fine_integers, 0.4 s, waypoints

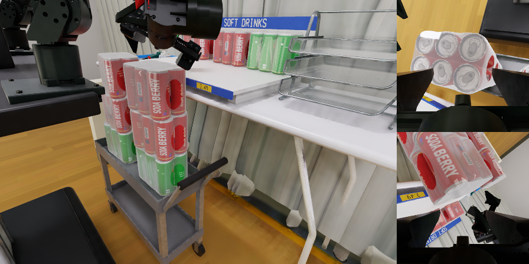R 221 -205 148, 46 79 -41, -63 61 48, 86. L 265 -50 149, -39 -46 -79, -25 88 -39, 86. Camera -86 -667 205, 61 65 -45, 73 -68 2
22128,-20512,14785,-5208,20766,9949,8560,26476,-4972,14880,2123,-26009,6272,8560

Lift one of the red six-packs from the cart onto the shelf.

22078,-20386,14963,-5102,20679,10113,8560,26164,-4793,14593,2199,-25860,6054,8560
